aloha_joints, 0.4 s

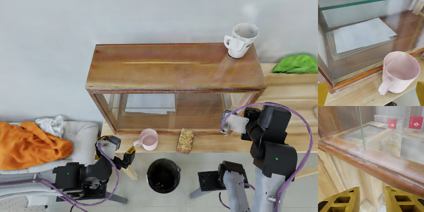R joints -16 36 64 -69 -1 -93, 169 -358 289, 74 -20 -65, 63 -13 76, 23. L joints -86 37 20 -17 -51 -28, 144 111 168, 82 -46 -35, -49 -87 0, 93. Camera -107 -43 889, 49 -1 -87, -6 -100 -3
[-1.498, 0.652, 0.355, -0.291, -0.896, -0.481, 0.99, -0.283, 0.623, 1.117, -1.197, -0.014, -1.628, 0.24]

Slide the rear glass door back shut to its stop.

[-1.498, 0.652, 0.355, -0.291, -0.896, -0.481, 1.00, -0.397, 0.754, 1.256, -1.512, -0.085, -1.719, 0.86]
